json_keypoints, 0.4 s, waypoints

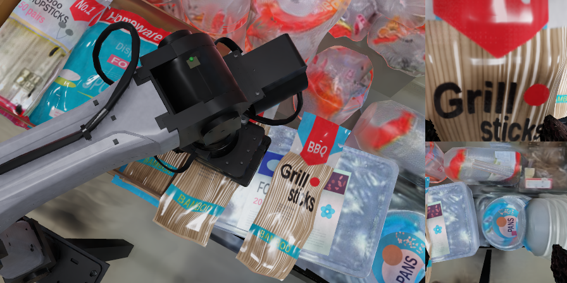R 273 -278 423, 47 0 -88, -3 -100 -2, 94. L 258 38 296, -2 -13 -99, 0 -99 13, 71. Camera 153 -3 899, 19 10 -98, 47 -88 0
{"right": {"points": [216.3, -278.2, 528.9, 274.8, -220.7, 424.3, 271.9, -334.6, 422.2]}, "left": {"points": [260.4, 54.1, 415.0, 258.0, -6.8, 302.0, 257.6, 83.3, 290.0]}}

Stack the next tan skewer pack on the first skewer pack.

{"right": {"points": [216.3, -278.1, 528.9, 274.7, -220.6, 424.4, 271.8, -334.5, 422.2]}, "left": {"points": [270.0, -42.1, 379.3, 270.8, -94.6, 263.6, 267.7, -11.4, 256.0]}}
